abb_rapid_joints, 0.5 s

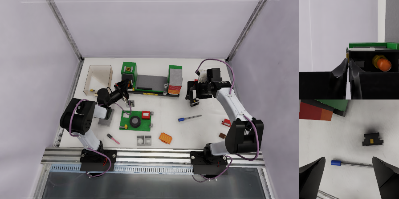R joints 4 82 64 -41 -17 -2, 321 -233 138, 47 33 -82, 25 -94 -24, 89. L joints -10 98 27 71 39 91, 400 157 166, 66 -75 -1, 0 1 -100, 4. Camera -173 12 956, 50 1 -87, 2 -100 -1
T_ROB_R: MoveAbsJ [4.3,82.0,63.6,-40.8,-17.1,-2.1], vmax, fine, tool0;
T_ROB_R: g_MoveTo 89.2;
T_ROB_L: MoveAbsJ [-10.0,97.7,26.6,70.6,39.3,90.7], vmax, fine, tool0;
T_ROB_L: g_MoveTo 3.5;

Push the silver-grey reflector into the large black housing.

T_ROB_L: MoveAbsJ [-9.6,96.0,25.3,70.3,39.7,90.7], vmax, fine, tool0;
T_ROB_L: g_MoveTo 26.7;
